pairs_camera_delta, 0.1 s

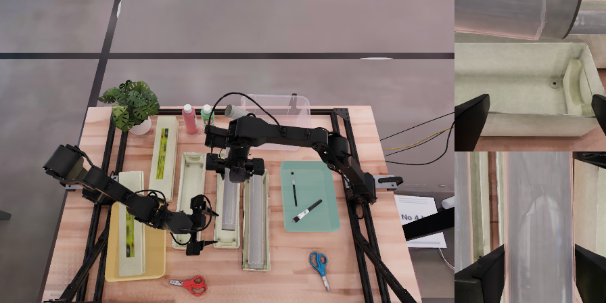R 12 85 935, -17 65 74, -99 -11 -13, 43. L -41 251 934, 82 27 50, -3 90 -43, 80. Camera 1025, 0 -43 -90

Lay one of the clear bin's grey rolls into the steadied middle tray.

R: position x=-10 y=+19 z=+15 rotation rx=+0.0 ry=-1.5 rz=-2.2 grip=-43 | L: position x=-1 y=+1 z=+2 rotation rx=+0.2 ry=-1.4 rz=+0.5
